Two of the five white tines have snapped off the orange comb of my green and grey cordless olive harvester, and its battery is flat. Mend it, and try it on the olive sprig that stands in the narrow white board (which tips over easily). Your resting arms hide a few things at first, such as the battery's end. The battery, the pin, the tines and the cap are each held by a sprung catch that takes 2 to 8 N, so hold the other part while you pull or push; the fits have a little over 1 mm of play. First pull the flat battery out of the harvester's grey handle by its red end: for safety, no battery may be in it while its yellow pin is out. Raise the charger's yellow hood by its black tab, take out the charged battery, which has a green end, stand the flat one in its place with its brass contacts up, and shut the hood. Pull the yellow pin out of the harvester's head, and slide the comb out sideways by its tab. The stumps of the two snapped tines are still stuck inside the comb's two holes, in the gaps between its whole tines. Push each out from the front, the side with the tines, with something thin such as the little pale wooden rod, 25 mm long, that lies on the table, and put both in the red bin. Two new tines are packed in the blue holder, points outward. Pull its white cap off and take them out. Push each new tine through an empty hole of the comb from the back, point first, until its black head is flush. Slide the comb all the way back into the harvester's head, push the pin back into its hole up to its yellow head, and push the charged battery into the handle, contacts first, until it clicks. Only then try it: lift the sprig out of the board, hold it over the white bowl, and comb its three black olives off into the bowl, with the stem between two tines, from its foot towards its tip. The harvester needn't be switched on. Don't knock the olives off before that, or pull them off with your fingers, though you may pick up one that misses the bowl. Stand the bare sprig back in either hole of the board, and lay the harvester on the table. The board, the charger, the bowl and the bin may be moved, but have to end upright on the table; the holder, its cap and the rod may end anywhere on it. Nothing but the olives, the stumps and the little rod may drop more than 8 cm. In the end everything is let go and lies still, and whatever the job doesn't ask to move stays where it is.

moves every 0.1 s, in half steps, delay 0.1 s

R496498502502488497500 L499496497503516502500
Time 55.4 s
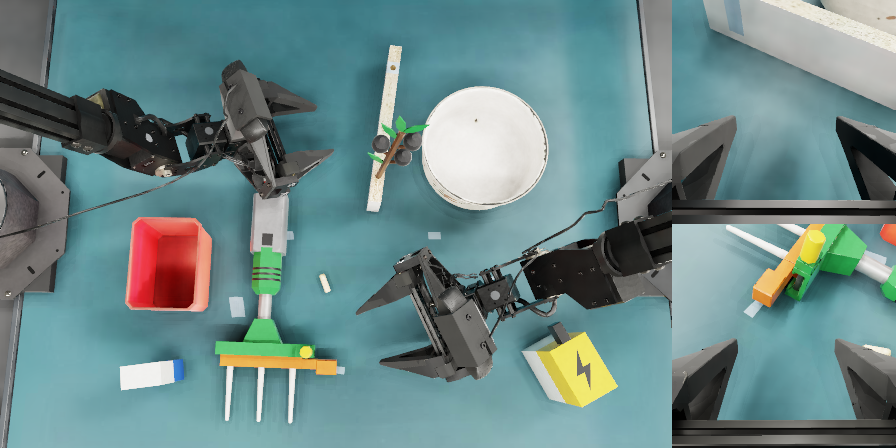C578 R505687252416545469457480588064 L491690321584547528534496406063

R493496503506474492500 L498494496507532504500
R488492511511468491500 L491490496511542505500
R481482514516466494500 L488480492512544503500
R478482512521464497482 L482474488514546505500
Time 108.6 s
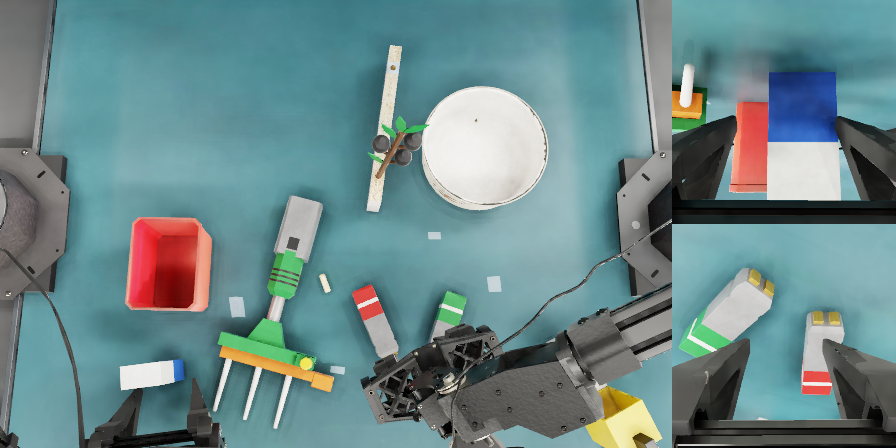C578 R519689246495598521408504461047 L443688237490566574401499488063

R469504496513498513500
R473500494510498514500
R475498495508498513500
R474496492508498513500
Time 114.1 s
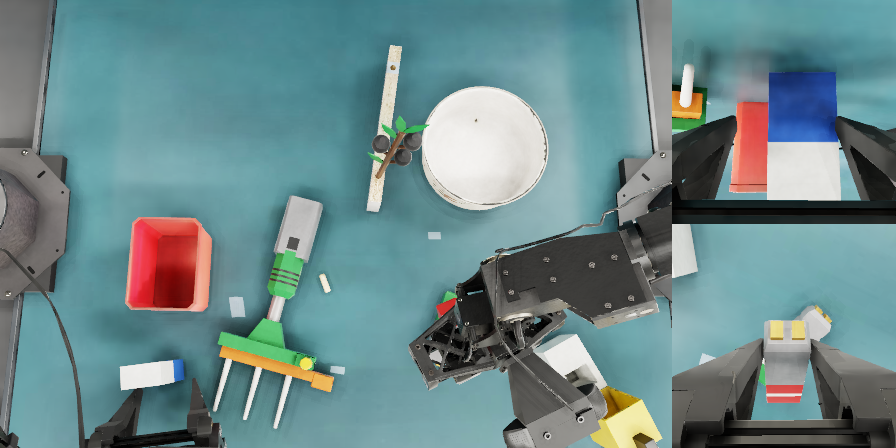C578 R539672245514594470409501458028 L443688237490566574401499488063

R557462488469500489490
R557466488468498486490
R567466487462498484490
R551474489470498487490
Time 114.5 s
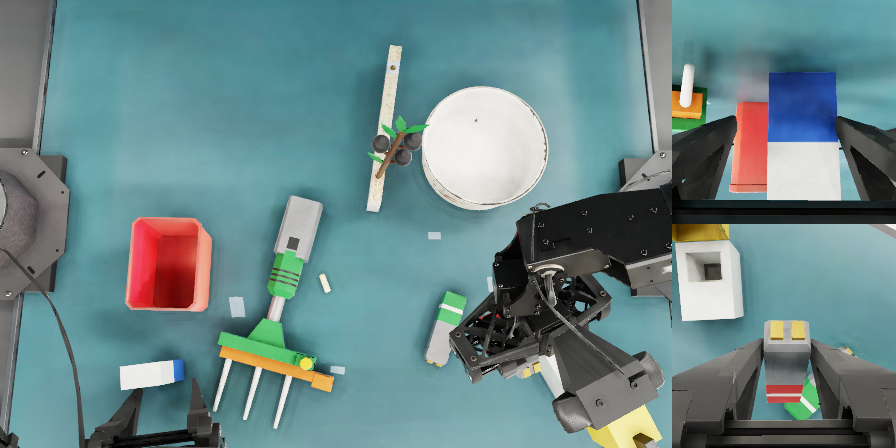C578 R551666243523585453410500456028 L443688237490566574401499488063

R549478488468498486490
R559480484463498483490
R545484487473500487490
R538486487471500485490
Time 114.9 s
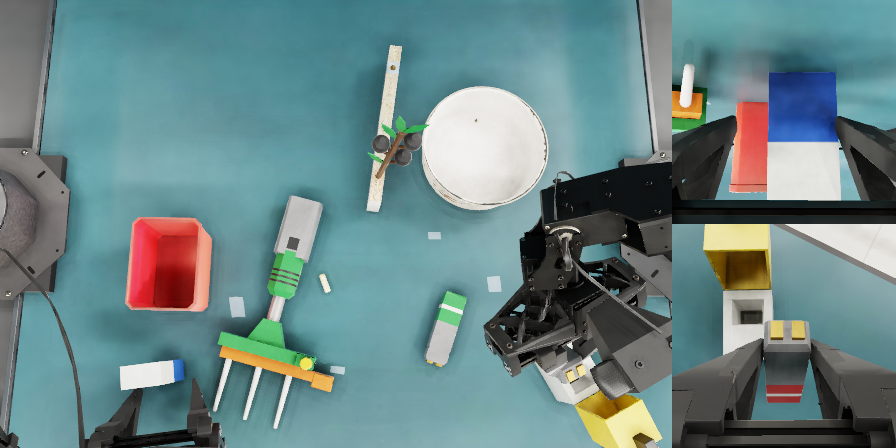C578 R560663242530574440411499455028 L443688237490566574401499488063

R540488484465498481490
R531490487472498484490
R523494487471502483490
R524494482465500481490
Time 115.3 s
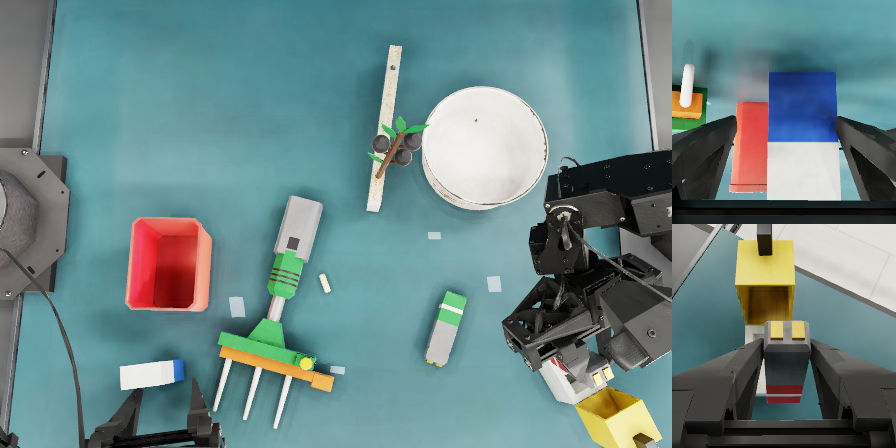C578 R565661240536561430412499453028 L443688237490566574401499488063

R519496486471502483490
R516496487472504481490
R516496484469504482490
R513498485471504483490
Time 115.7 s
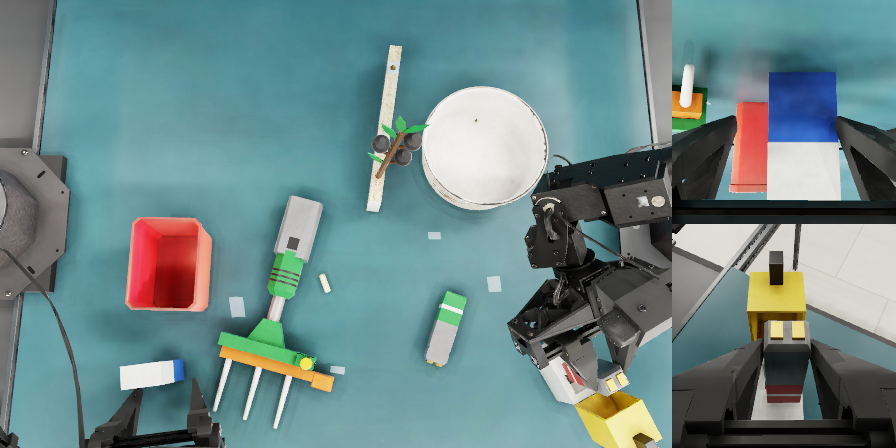C578 R569661238541545421411499454028 L443688237490566574401499488063

R507504490482502488490
R503510495491502492490
R499514497496502495490
R499514497
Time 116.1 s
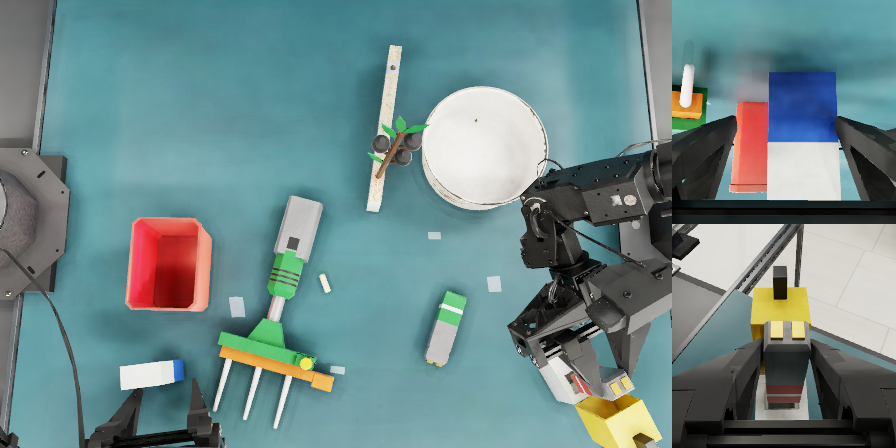C578 R570662237542538418411500454028 L443688237490566574401499488063

R499510497
R499504497
hold
hold
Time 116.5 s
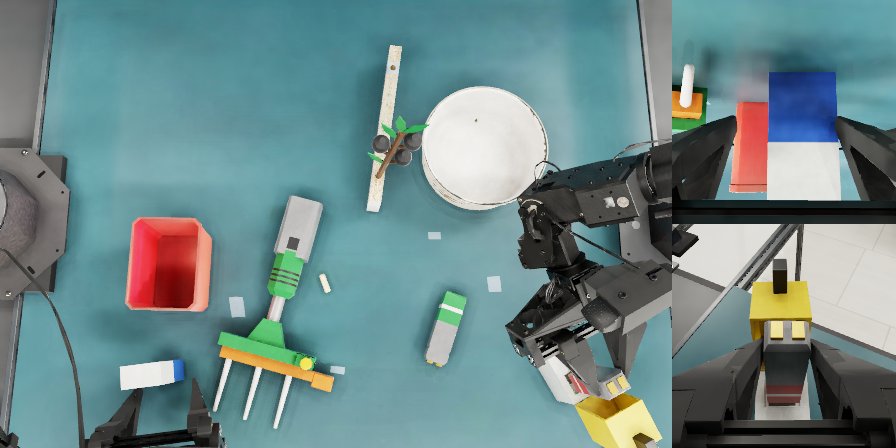C578 R570663237542538418411500454028 L443688237490566574401499488063

hold
R502502497
R507504497
R507504497
R504504498
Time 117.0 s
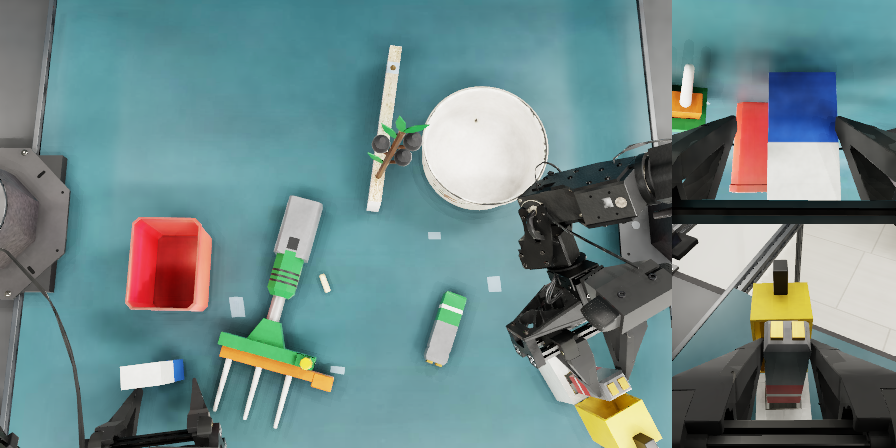C578 R570664237542537417411500455028 L443688237490566574401499488063

R501504498
R501504498
R501508498
R501510498
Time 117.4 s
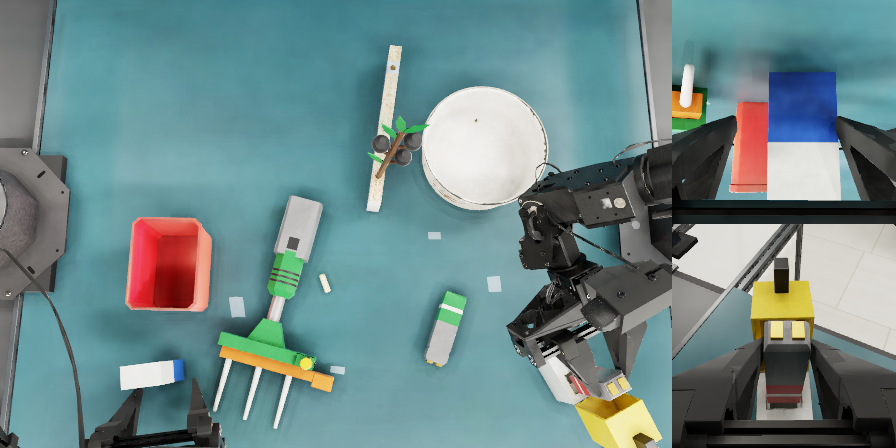C578 R570665237542537417411500455028 L443688237490566574401499488063

R501512498
R501512498
R501524498497498501490
R503536499
